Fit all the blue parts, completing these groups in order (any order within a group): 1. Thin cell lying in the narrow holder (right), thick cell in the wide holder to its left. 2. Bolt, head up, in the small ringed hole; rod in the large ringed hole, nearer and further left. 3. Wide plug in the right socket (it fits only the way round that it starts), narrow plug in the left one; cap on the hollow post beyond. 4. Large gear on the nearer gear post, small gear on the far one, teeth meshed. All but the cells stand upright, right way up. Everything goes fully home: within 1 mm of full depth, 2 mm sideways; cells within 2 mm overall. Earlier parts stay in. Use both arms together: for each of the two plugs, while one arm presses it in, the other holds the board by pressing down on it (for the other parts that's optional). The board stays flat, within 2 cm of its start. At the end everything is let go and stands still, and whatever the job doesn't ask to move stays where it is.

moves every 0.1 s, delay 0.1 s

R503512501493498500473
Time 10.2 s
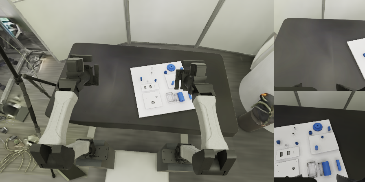C562 R563681356503570572600499497067 L439678362503566575600501495073

R506523502485497500473
R508535503479495499486
R510545503475494499507
R510545502475493499500
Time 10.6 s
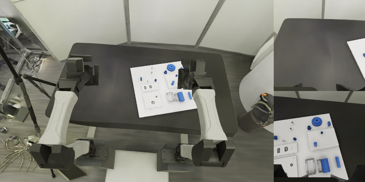C562 R565688357503581559600497499048 L439678362503566575600501495073

R510542503476493500500
R510540503477493500500
R510541502477493500500
R510541501476493500500
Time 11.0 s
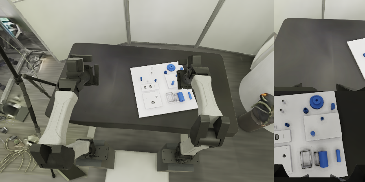C562 R568701358501594534600496507045 L439678362503566575600501495073

R510542501476493500500
R508530500483494500500
R508528499487495500500
R508525498488497500500
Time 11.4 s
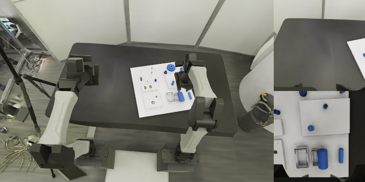C562 R569709359500598519599498512045 L439678362503566575600501495073

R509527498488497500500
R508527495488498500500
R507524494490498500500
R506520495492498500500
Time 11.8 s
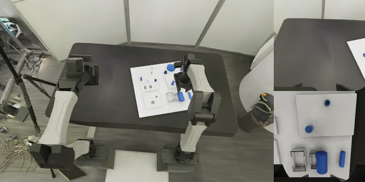C562 R570715360500599512599499514045 L439678362503566575600501495073

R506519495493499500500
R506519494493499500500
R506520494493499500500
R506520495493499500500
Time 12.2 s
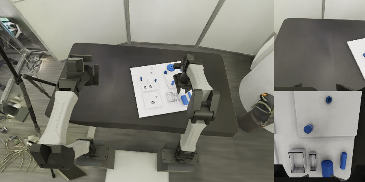C562 R570717360499600509599499515045 L439678362503566575600501495073

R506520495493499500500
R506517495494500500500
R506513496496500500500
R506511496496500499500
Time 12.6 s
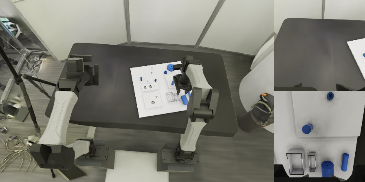C562 R570719360499600507599500516045 L439678362503566575600501495073

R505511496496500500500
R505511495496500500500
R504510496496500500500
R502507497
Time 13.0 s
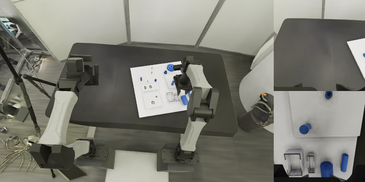C562 R572721360499600505599500515045 L439678362503566575600501495073

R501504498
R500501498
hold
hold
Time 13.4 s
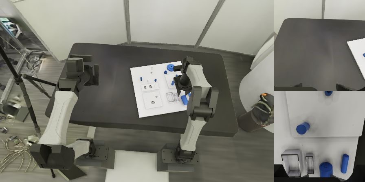C562 R572722359500600504599500516045 L439678362503566575600501495073

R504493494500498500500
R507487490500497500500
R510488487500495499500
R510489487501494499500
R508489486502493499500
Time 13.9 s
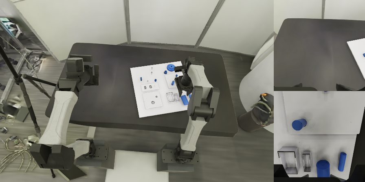C562 R575721358500600502598500519045 L439678362503566575600501495073

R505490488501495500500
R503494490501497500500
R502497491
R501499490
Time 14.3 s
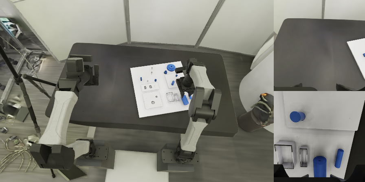C562 R577722355500600501597500523045 L439678362503566575600501495073

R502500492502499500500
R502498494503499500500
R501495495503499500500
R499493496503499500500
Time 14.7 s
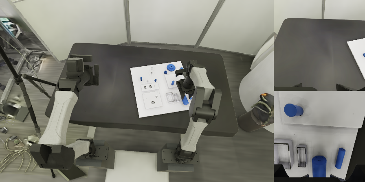C562 R578724354499600500597501524045 L439678362503566575600501495073

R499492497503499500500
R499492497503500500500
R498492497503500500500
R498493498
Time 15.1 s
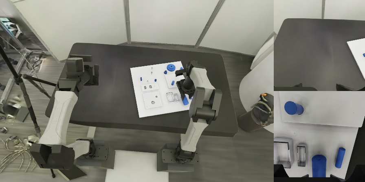C562 R578722353500600502597500524045 L439678362503566575600501495073

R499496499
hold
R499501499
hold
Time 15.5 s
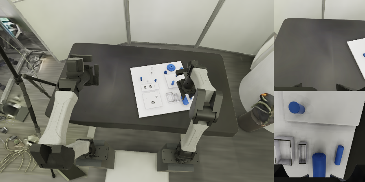C562 R578722353500600503597499524045 L439678362503566575600501495073

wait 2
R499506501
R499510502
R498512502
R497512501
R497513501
